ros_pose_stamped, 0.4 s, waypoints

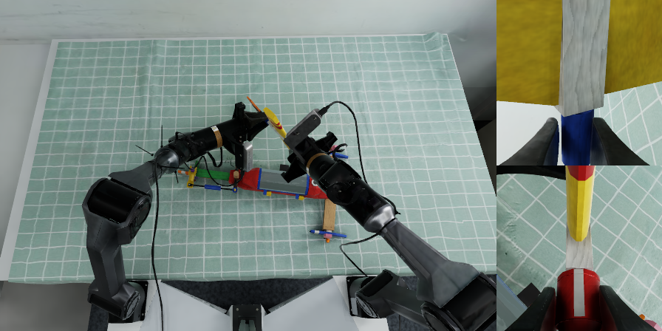R 326 -126 195, 62 18 -76, 59 -75 30, 24. L 430 -50 150, 44 -87 -22, -40 3 -92, 17. Camera 6 0 928, 36 -1 -93, -2 -100 0
right_pose: {position: {x: 0.3258, y: -0.1257, z: 0.1952}, orientation: {x: 0.871, y: 0.351, z: 0.343, w: 0.032}}
right_gripper: {position: 0.0240}
left_pose: {position: {x: 0.4300, y: -0.0495, z: 0.1498}, orientation: {x: -0.311, y: 0.716, z: -0.624, w: 0.038}}
left_gripper: {position: 0.0173}

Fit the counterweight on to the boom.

right_pose: {position: {x: 0.3278, y: -0.1261, z: 0.1950}, orientation: {x: 0.920, y: 0.215, z: 0.296, w: -0.142}}
right_gripper: {position: 0.0181}
left_pose: {position: {x: 0.4297, y: -0.0500, z: 0.1500}, orientation: {x: -0.306, y: 0.715, z: -0.627, w: 0.035}}
left_gripper: {position: 0.0023}
